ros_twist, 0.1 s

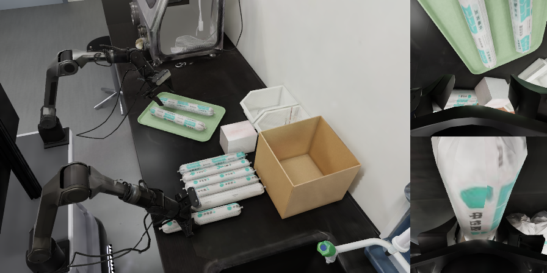R 485 -294 17, 60 3 -80, 1 100 5, 40. L 508 243 172, 45 -30 -84, 83 50 26, 68. Camera 336 -886 1039, 21 68 -70, 96 -29 0

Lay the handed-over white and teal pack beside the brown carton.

right_twist: {linear: {x: 0.074, y: 0.006, z: 0.010}, angular: {x: 0.02, y: -0.04, z: -0.01}}
right_gripper: {position: 0.027}
left_twist: {linear: {x: 0.028, y: 0.050, z: -0.054}, angular: {x: -0.09, y: 0.17, z: 0.29}}
left_gripper: {position: 0.067}
